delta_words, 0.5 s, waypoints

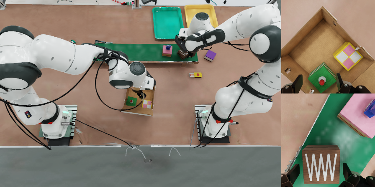R 341 1029 675, 0 100 0, -50 0 87, 87. L -7 989 343, 0 100 2, 62 1 -79, 70. Camera 1124, 1 95 33, 100 -1 0

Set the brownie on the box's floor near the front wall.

R right 0 open 1 L right 1 up 3 near 2 tipnear 2 cw 1 open 1
